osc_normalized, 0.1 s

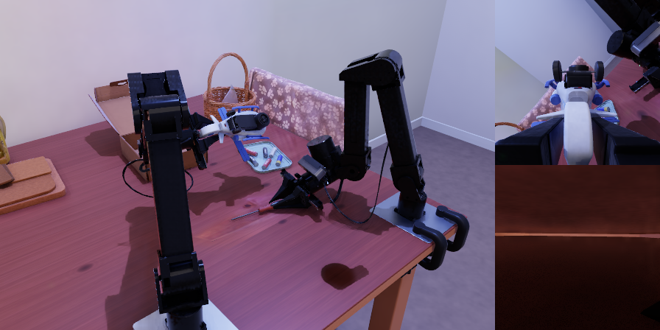R 202 -48 15, 13 95 -29, -99 13 -1, 17. L 360 7 168, -6 -100 -8, -68 10 -72, 24. Camera -486 516 633, 71 -50 -50, -57 -82 0

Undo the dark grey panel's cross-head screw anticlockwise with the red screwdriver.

[0.001, 0.002, 0.050, 0.006, 0.028, 0.000, 1.00, 0.000, 0.000, 0.000, 0.000, 0.000, 0.000, 1.00]
